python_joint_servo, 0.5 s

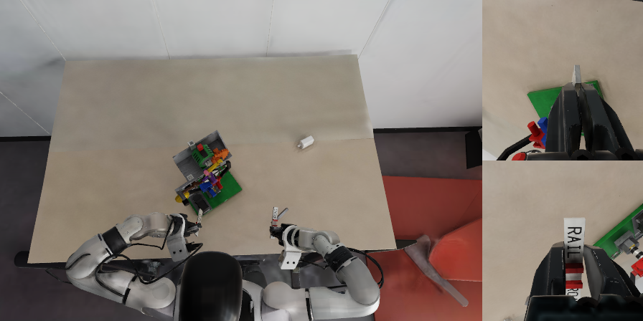R joints -63 -103 69 -31 -38 -38 16, 210 -144 97, 30 43 -85, -6 90 43, 14. L joints -82 92 -73 -36 -1 -27 -53, 197 91 134, 9 -43 -90, -19 88 -44, 4. Camera 26 -43 1092, 38 1 -92, 4 -100 1
right.servo_j([-1.098, -1.796, 1.210, -0.543, -0.663, -0.671, 0.276])
right.gripper.move(0.014)
left.servo_j([-1.430, 1.601, -1.279, -0.623, -0.014, -0.473, -0.931])
left.gripper.move(0.004)

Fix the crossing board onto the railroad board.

right.servo_j([-1.117, -1.779, 1.170, -0.511, -0.937, -0.744, -0.011])
right.gripper.move(0.000)
left.servo_j([-1.523, 1.334, -1.195, -0.543, -0.124, -0.510, -0.941])
left.gripper.move(0.000)
